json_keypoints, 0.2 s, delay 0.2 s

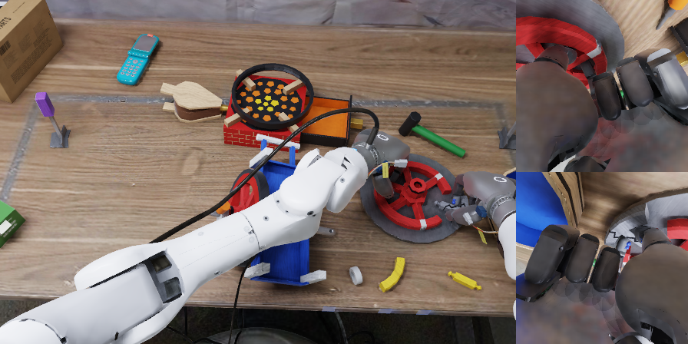R 482 -358 20, 15 11 -98, -84 54 -7, 10, tips -47 -151 235, -45 -168 234, -21 -141 139, -5 -146 136, 10 -155 126. L 531 -253 20, 1 -20 -98, 95 -31 7, 10, tips -41 153 223, -43 172 223, -19 147 133, 3 148 132, 18 156 121. Camera -6 14 848, 56 0 -83, 1 -100 1
{"right": {"points": [463.5, -371.8, 138.2, 494.1, -366.4, 21.3, 469.1, -350.2, 19.4], "thumb": [-47.3, -151.0, 234.8], "index": [-45.0, -168.4, 234.0], "middle": [-21.2, -141.3, 138.8], "ring": [-5.4, -145.8, 135.8], "little": [9.7, -155.4, 125.9]}, "left": {"points": [529.8, -229.0, 137.2, 545.0, -257.3, 20.6, 516.1, -247.9, 18.5], "thumb": [-41.3, 152.9, 223.1], "index": [-42.7, 172.0, 222.8], "middle": [-18.8, 147.4, 133.0], "ring": [2.6, 147.9, 131.9], "little": [18.4, 156.5, 121.4]}}

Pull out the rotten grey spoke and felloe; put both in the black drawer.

{"right": {"points": [462.8, -373.3, 138.3, 489.0, -365.7, 21.0, 472.2, -354.8, 19.7], "middle": [-21.2, -141.4, 138.7]}, "left": {"points": [530.8, -227.5, 136.3, 541.1, -253.5, 19.2, 522.1, -247.4, 17.9], "middle": [-18.8, 147.4, 132.9]}}
